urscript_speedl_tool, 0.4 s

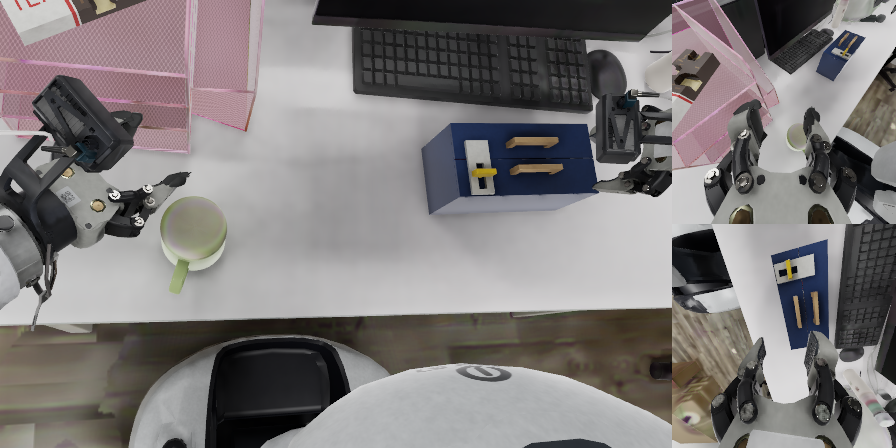R 484 611 232, -30 95 2, 11 1 99, 56. L -40 578 189, 66 39 64, 70 -1 -71, 54. Camera 851, 23 95 22, 97 -24 0

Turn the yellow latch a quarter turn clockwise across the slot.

speedl(in_tool([-0.019, -0.002, -0.027, 0.00, 0.06, 0.04]), a=5) # right
rq_move(127) # right
speedl(in_tool([0.008, -0.034, -0.066, 0.04, -0.03, -0.01]), a=5) # left
rq_move(134) # left
